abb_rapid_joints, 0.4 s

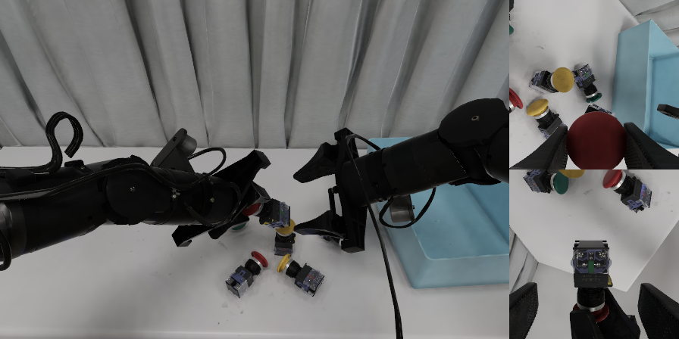R joints 13 93 -65 54 49 68, 342 -77 210, 28 69 -67, -94 7 -33, 71. L joints -37 93 -63 -30 18 -38, 344 -2 204, 53 -56 -64, 17 -67 72, 37. Camera -2 -7 569, 75 0 -66, -1 -100 -1
T_ROB_R: MoveAbsJ [13.5,93.1,-64.7,54.5,49.2,67.5], vmax, fine, tool0;
T_ROB_R: g_MoveTo 71.0;
T_ROB_L: MoveAbsJ [-36.6,93.3,-62.9,-29.7,17.7,-37.5], vmax, fine, tool0;
T_ROB_L: g_MoveTo 36.9;

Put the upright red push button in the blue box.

T_ROB_R: MoveAbsJ [13.5,93.1,-64.6,54.6,49.3,67.5], vmax, fine, tool0;
T_ROB_R: g_MoveTo 70.0;
T_ROB_L: MoveAbsJ [-36.9,93.0,-63.1,-28.4,17.5,-38.7], vmax, fine, tool0;
T_ROB_L: g_MoveTo 24.1;
